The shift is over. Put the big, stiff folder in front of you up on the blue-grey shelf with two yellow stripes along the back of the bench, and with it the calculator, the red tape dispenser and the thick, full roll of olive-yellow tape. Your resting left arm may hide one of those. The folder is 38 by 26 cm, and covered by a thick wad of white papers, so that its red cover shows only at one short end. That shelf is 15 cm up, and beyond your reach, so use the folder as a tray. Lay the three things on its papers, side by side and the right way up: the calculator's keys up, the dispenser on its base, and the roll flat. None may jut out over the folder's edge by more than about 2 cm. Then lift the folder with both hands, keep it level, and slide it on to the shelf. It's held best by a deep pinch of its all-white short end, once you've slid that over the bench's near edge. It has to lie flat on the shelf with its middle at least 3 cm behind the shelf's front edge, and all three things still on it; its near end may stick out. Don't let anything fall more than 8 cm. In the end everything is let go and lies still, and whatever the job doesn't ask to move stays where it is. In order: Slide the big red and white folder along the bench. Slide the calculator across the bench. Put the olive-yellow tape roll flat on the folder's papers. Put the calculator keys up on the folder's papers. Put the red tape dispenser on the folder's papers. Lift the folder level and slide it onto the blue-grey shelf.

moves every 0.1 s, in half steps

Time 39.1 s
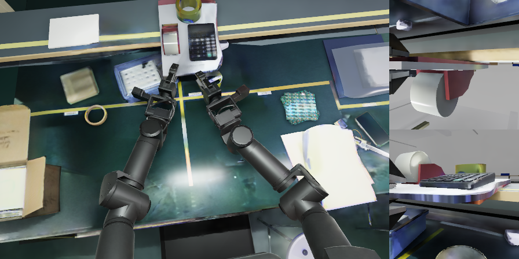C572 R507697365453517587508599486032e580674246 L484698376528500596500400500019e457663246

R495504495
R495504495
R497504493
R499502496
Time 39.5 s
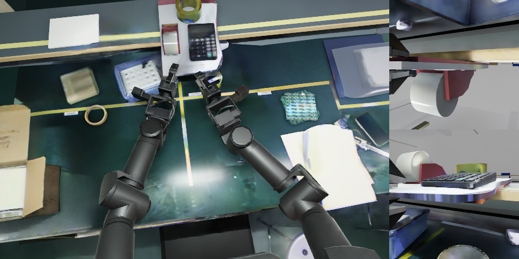C572 R506697364453517586508599485032e580674246 L484698376528500596500400500019e457663246

hold
hold
hold
R500502500500500500479
R500500500500500500479
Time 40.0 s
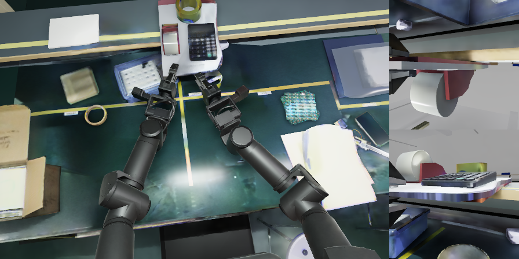C572 R506698364453517586508599485021e580674246 L484698376528500596500400500019e457663246

R500500500500500500485
hold
hold
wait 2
R501500506 L500496500498500500514
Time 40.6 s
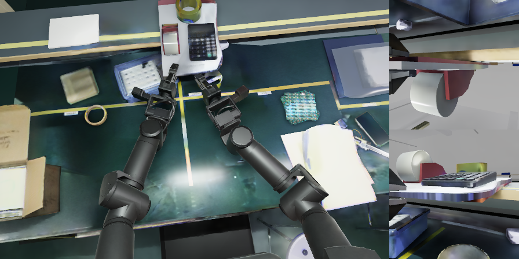C572 R506698364453517586508599485011e580674247 L483698376528500596500400500020e457663246

R499500512 L500494500498500500510
R498498524 L500500500498500500507
R496496534 L500506498
R497496540 L500506498
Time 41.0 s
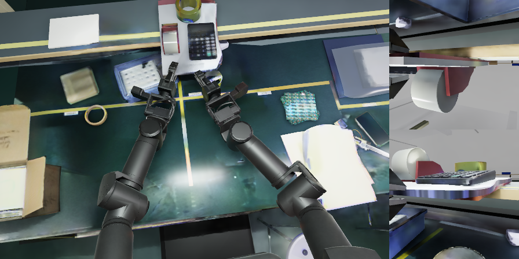C572 R506698368452517586508599485011e577672250 L483697376528499596500400499028e456664245

R496496542 L502506499
R500496543e479462538 L507506497
R500498543e476460540 L507506497
R500498535 L504506499
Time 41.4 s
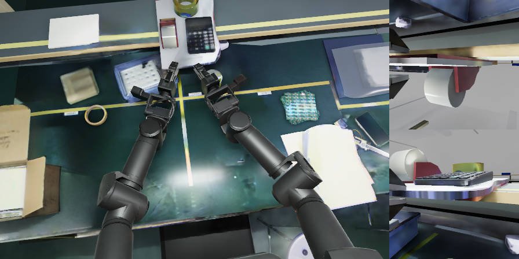C572 R505698376452517586508599485011e573666256 L483697376528500596499400500028e456664245

R501498523 L502506499
R500500510
R501500504 Le491494504
R504502484 L498504483e471512485
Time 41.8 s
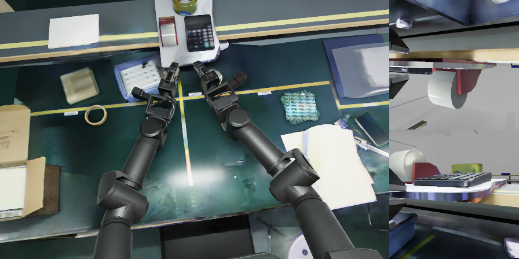C572 R505698378453517586508599485011e572664257 L483697376528500596499400500028e454664244

R506500466 L504500466
R523492436500500500540 L493498433500500500540
R542482415500498500540 L482490408499500498540
R557478406500498500540e608538433 L469484392499500498540
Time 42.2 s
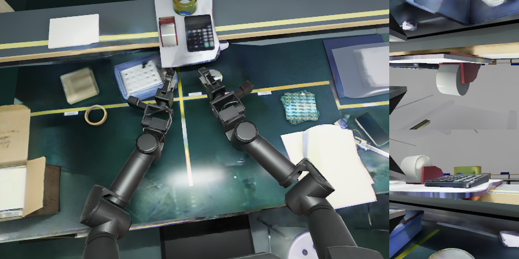C572 R511695365453518586509598485046e585672248 L480694362527500596501400499064e440672231

R558474407500500500540 L468480390499502498540
R540478431502500500540 L478488417499502496536
R525486454502498500540 L486496445499500498523
R511494480500498500526 L498504473497500497509
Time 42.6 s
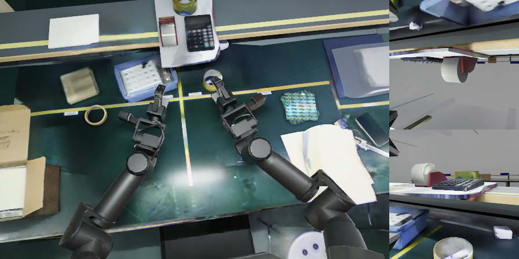C572 R519692353452518586509598485098e599675239 L476690349528499596501400499106e429675218

R505496495500500500513 L500508490
L503510495
L503508497
L501508496
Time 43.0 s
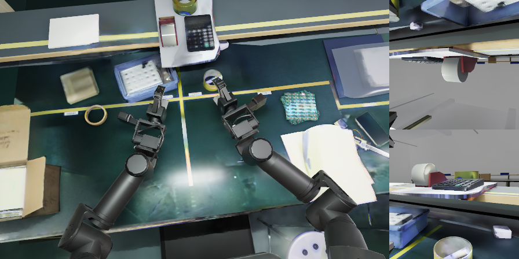C572 R519692352452518586509598485106e599675239 L475690348528499596500400499107e428675217

L501508496
L503508497
L504504499
hold
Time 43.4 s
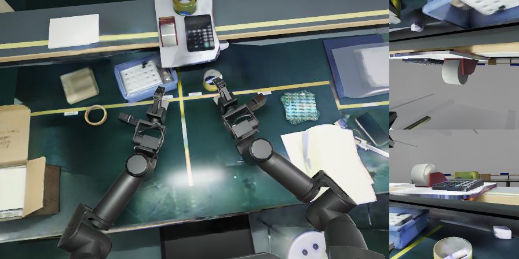C572 R519692352452517586509598485106e599675239 L476691348528500596500400500107e428675217

hold
hold
hold
hold
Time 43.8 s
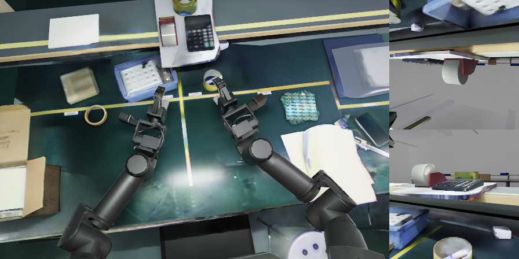C572 R519691353452517586509598485106e599675239 L476691348528500596500400500107e428675217

hold
hold
hold
hold
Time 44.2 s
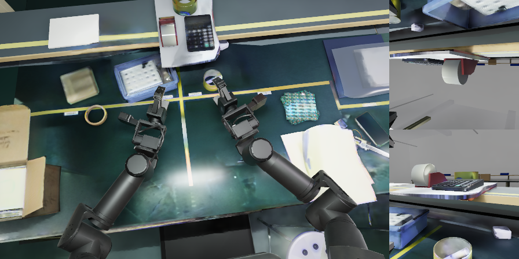C572 R519691353452517586509598485106e599675239 L476691348528500596500400500107e428675217

hold
hold
hold
hold
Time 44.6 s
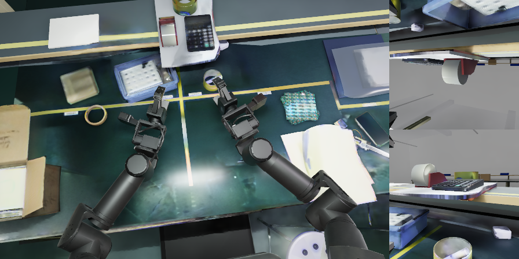C572 R519691353452517586509598485106e599675239 L476691348528500596500400500107e428675217

done
